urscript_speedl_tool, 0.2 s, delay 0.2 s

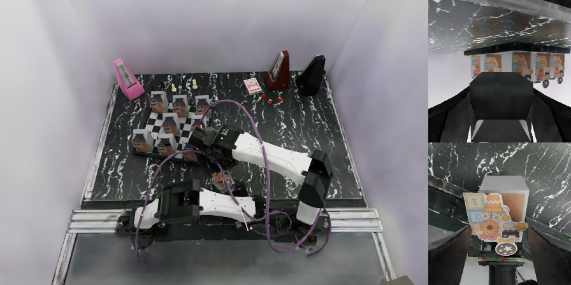R -10 791 320, -13 97 22, 90 2 44, 72. L 11 875 287, -32 71 63, -89 0 -45, 62. Camera 956, -3 88 48, 100 3 0

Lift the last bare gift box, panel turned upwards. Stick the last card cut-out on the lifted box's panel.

speedl(in_tool([-0.031, 0.002, 0.016, -0.04, -0.06, -0.03]), a=5) # right
rq_move(58) # right
speedl(in_tool([0.000, 0.000, 0.000, 0.00, 0.00, 0.00]), a=5) # left
rq_move(87) # left
